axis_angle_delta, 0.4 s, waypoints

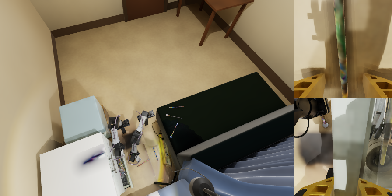R 257 -237 183, -1 3 -100, 1 -100 -3, 20. L 337 -117 -117, -1 0 -100, 26 -96 0, 42. Camera 609 -64 1914, -43 17 -89, 36 93 0

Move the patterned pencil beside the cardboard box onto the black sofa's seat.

right position: 0.1 -1.3 0.0; rotation: -0.98 0.15 -0.16 1.4; gripper: 0.0
left position: 0.0 0.0 0.0; rotation: 0.70 0.71 -0.07 0.2; gripper: 3.7
